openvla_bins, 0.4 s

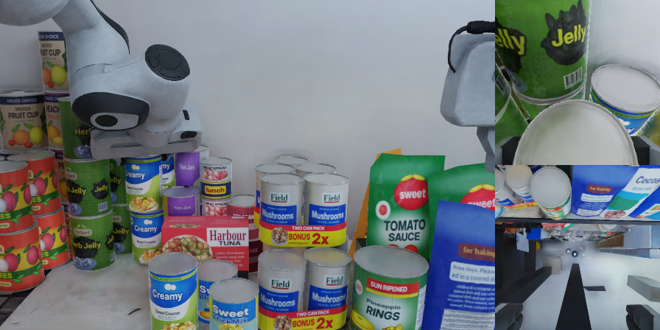R 284 -4 431, 1 97 26, 100 -1 0, 78. L -207 -15 900, -31 49 81, 91 -10 41, 74. Camera 421, 0 -97 -24

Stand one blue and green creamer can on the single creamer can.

128 128 128 128 128 128 255 128 127 128 128 128 127 255
